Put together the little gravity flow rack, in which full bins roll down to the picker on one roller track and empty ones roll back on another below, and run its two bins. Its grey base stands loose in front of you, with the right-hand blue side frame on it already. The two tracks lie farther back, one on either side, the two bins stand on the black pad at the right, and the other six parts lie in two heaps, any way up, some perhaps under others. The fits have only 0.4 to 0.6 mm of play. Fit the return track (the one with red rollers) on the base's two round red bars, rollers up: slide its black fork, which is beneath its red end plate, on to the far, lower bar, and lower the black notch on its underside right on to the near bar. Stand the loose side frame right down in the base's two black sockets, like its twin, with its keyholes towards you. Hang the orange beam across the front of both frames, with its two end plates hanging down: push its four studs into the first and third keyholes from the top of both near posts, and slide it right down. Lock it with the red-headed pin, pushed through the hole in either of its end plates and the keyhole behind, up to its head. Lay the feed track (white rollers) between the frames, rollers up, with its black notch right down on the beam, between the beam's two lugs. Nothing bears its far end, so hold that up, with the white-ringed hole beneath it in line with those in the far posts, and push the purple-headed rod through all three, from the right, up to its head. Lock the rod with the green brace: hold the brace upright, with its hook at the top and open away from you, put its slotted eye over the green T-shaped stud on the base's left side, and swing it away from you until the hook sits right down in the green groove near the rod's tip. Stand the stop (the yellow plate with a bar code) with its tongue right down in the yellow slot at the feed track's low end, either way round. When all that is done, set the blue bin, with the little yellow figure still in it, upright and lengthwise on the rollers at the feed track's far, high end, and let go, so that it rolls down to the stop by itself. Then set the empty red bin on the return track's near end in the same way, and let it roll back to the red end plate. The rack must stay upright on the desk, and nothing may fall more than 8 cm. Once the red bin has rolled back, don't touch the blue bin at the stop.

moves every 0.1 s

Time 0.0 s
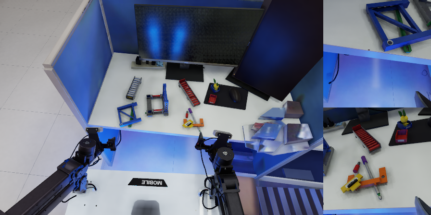C556 R558704356493531595597525499088 L435722357522553582596475490088

R495480508494498497500 L504478508498502503500
R489459516488496494500 L508456517496504506500
R485446526488494492500 L511443524496506507500
R486454528486494492500 L510449523494507508500
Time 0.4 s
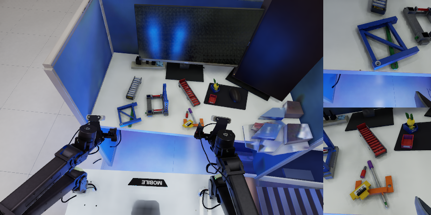C556 R554691362491543590598520501088 L438707362522557579597480487088

R486468535482493491491 L509456527492507509495
R484475540481493490491 L510459532492507509495
R483482542482492491488 L511464539492507510491
R485484542483492491492 L511466543493508510493
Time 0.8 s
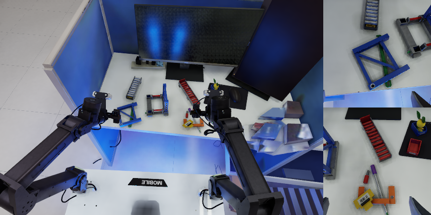C556 R549679381490567574599509506075 L443688378521568570597491479080

R487487534485493492491 L511470543493508510490
R489490526487494494494 L510471541493507509493
R493494515491496496500 L508477533493506508493
R495497508494497497500 L506481527494505507495
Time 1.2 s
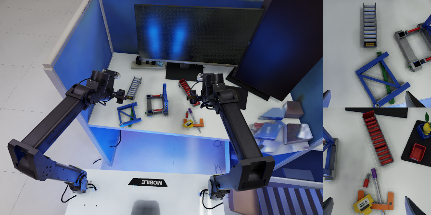C556 R546676391491578562599503511068 L448677394519575564596500472070

R497498502497498498500 L503488516496504505500
R498498500 L501493509497503503500
R500498499 L500496504
R499498499 L500498501
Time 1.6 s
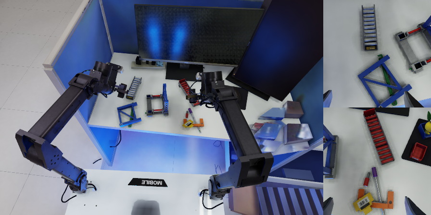C556 R545676392491579561599503512068 L449675397518578560595503469068

R499498499
R499498499 L499498500
L499498500
L499498500
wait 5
R503520513502496501500
R505541526503492501500
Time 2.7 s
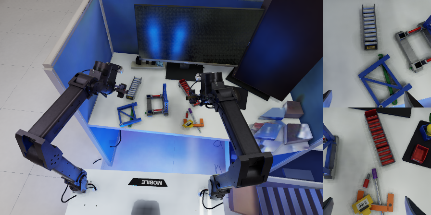C556 R546680394489578561599502515068 L449675397518578560595503468068

R506553535504490501500
R504551536506488502500
R503547537507488502500
R503548537507487502500
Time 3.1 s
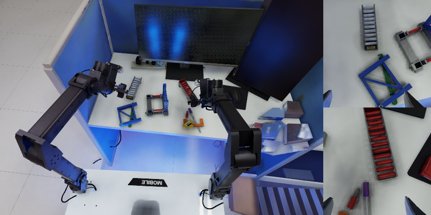C556 R549702406480576562596503527068 L449675397518578560595503468068

R503547535507488502500
R504545532507488502500
R503537527506490502500
R502530522505491501500
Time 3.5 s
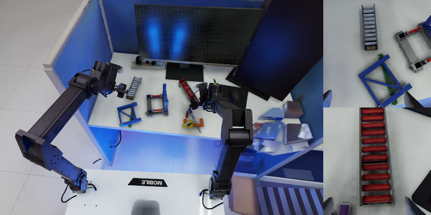C556 R552718415472573562592503538068 L449675397518578560595503468068

R500517516505494501500
R500510511504496501500
R499504506502497501500
R499501503
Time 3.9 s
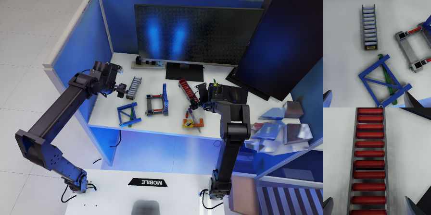C556 R552723420469571564590501543068 L449675397518578560595503468068

hold
hold
R500502499
R500502499
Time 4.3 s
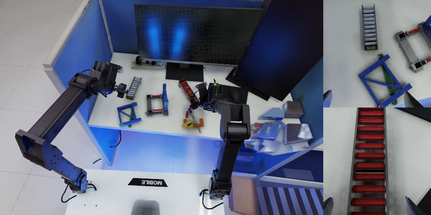C556 R552723420468570564590501544068 L449675397518578560595503468068

hold
hold
hold
hold
R497509507
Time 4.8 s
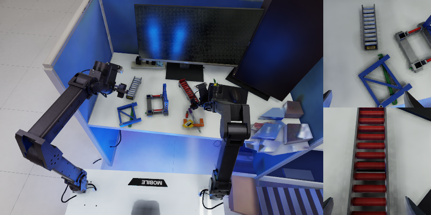C556 R552723420467570563590502544068 L449675397518578560595503468068

R493517515
R492518516
R492512515
R496506512
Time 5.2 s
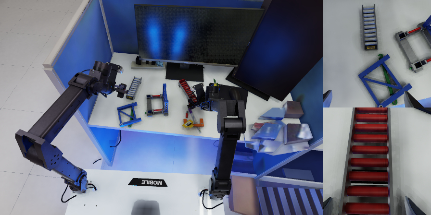C556 R550730425466571562589502545068 L449675397518578560595503468068

R498504508
R499502505
R499500504
R499499503501502500465
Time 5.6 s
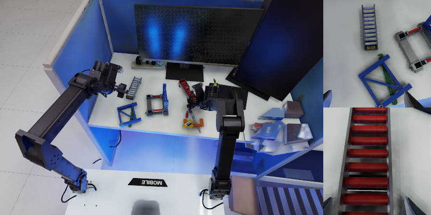C556 R549732427467570563589502545068 L449675397518578560595503468068

R500499502501502500465
R500500501500501500479
R501500501500501500488
R500500500500501500488
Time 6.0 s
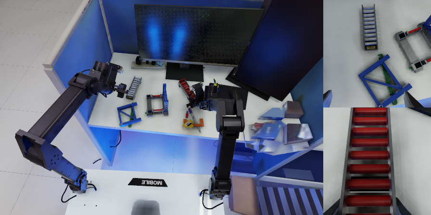C556 R549731427467570563590502545047 L449675397518578560595503468068

R500500500500501500488
R501488500
R501477500
R500468500
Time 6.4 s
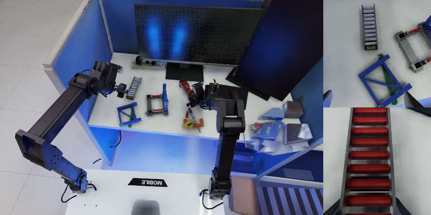C556 R549728427468571562590502544047 L449675397518578560595503468068

R499463502
R499476501
R500489501
R500496500
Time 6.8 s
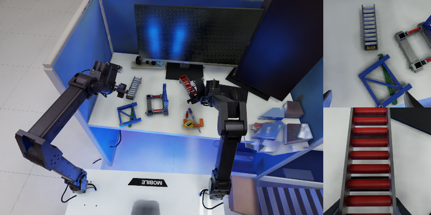C556 R549722427468571563590502544047 L449675397518578560595503468068

R500495501
R500494502
R500494502
R499495501
R499496501
R499497501
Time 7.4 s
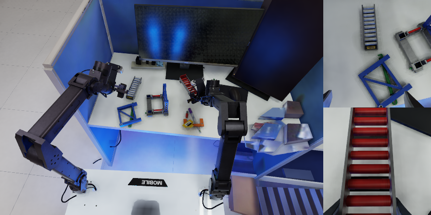C556 R549721427468571563590502544047 L449675397518578560595503468068

R499498501
R499498500
hold
hold
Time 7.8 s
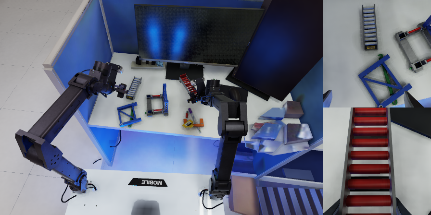C556 R549720427467570563590502544047 L449675397518578560595503468068

hold
hold
R489479496
R477458492499501500490
R469445489498503499490
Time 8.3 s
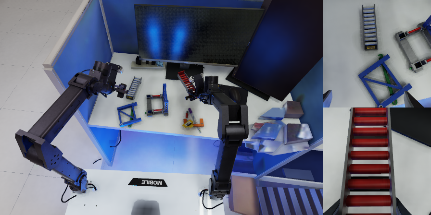C556 R543709426467570564590502544047 L449675397518578560595503468068

R469448487497504499490
R472457482495506499490
R471459480494507499490
R468460477494507498490
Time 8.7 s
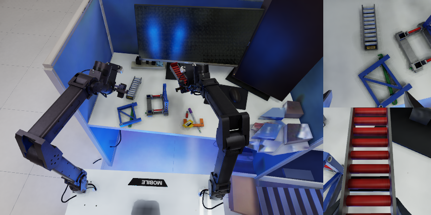C556 R531692422470571563591503541047 L449675397518578560595503468068

R466461475494508498490
R464468471493509498490
R463474469493510498490
R462489464492511497490
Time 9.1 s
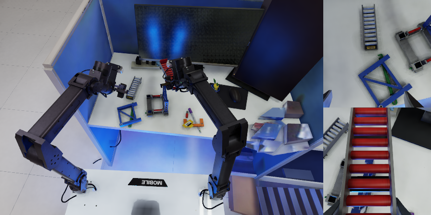C556 R512676411475575561594504533047 L449675397518578560595503468068

R463501461492513496490
R470523461492513496490
R477539465493513496490
R488552472494512496490
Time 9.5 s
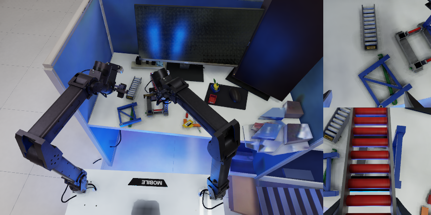C556 R499682397483582555597504523047 L449675397518578560595503468068

R494554480497511497490
R500557485499509498490
R504557489500507499490
R504544499501505499490
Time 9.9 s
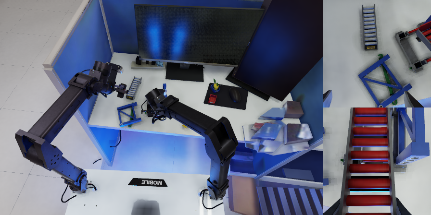C556 R497705389489585551599504514047 L449675397518578560595503468068

R503531508503504499490
R502521512503503498490
R503518513502503497490
R504514511502502497490
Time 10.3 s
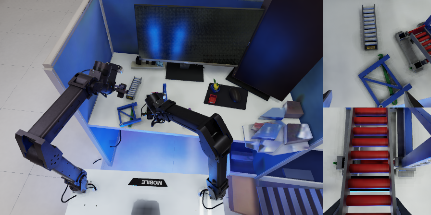C556 R496714391489585552599505513047 L449675397518578560595503468068

R504511510502502497490
R504508508502502498490
R505507505501502497490
R505504504501501497490
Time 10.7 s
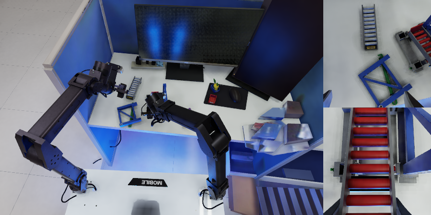C556 R496717393489584553599506512047 L449675397518578560595503468068

R505504502501501497490
R505503502501501497490
R505504502501501497490
R506504501501501497490
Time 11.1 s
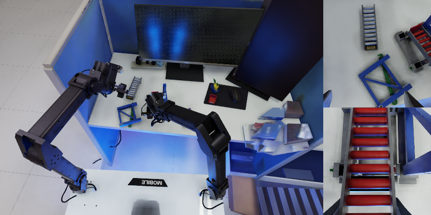C556 R496717393489584553599505512047 L449675397518578560595503468068

R505503501501501497490
R503501501
hold
hold
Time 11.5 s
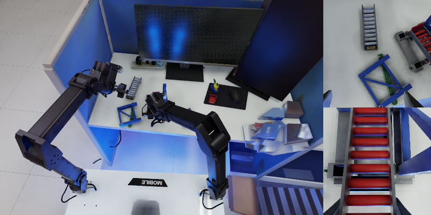C556 R497718394492584554599503511047 L449675397518578560595503468068

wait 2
R501501501
hold
R500500502
R500500502
R500501504
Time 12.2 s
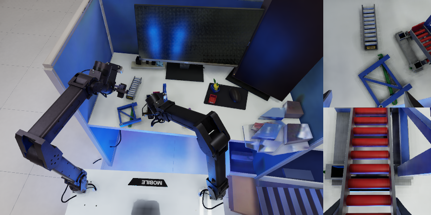C556 R497718394492584554599502511047 L449675397518578560595503468068

R499501505
R498501506
R498500506
R500500500500500500490
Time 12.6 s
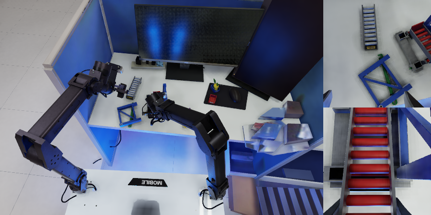C556 R497718395493584553599501511047 L449675397518578560595503468068

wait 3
R500500503
R499500506
R498500508
R500500500
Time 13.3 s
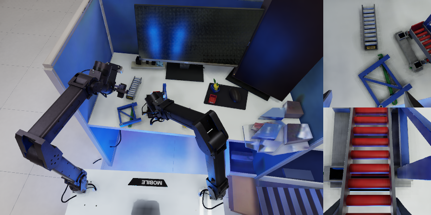C556 R497719395494585553599501511047 L449675397518578560595503468068

R500500500500500500490
hold
hold
hold
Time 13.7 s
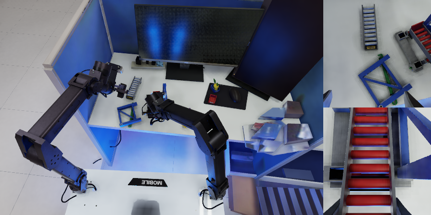C556 R497719395494585553599501511047 L449675397518578560595503468068

hold
R500500499
R500499498
R500499498
R500499497
R501498497500499501490
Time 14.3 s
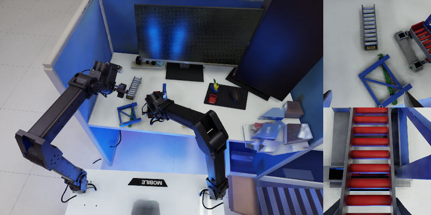C556 R498719395494585553599500511047 L449675397518578560595503468068

R501498497
R499498497
R498498498
R498498498
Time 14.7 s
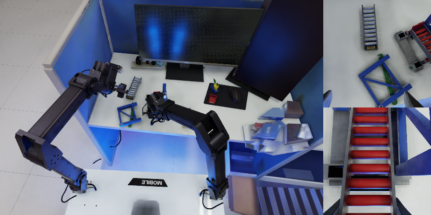C556 R498718395493585553599501511047 L449675397518578560595503468068

R498498499
hold
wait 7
R499499501
R498499501
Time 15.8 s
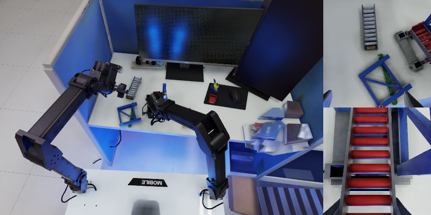C556 R498718394493585553599501511047 L449675397518578560595503468068

R498500503
R499502504
R499504505
R500505505
